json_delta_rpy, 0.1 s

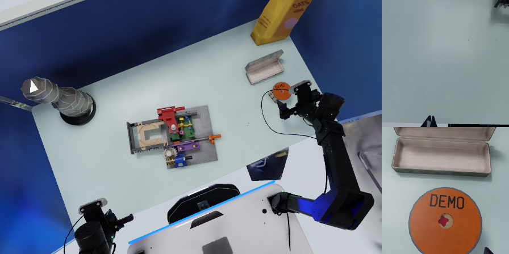R 374 -483 106, 71 3 -70, 4 -100 0, 87. L 231 273 194, 47 0 -88, -1 -100 0, 0. Camera 284 -35 968, 14 -6 -99, -37 -93 0

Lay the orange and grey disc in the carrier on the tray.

{"right": {"position": {"x": -0.5, "y": -1.2, "z": -0.1}, "rotation": {"roll": 0.0, "pitch": 0.0, "yaw": -0.1}, "grip": 1.00}}
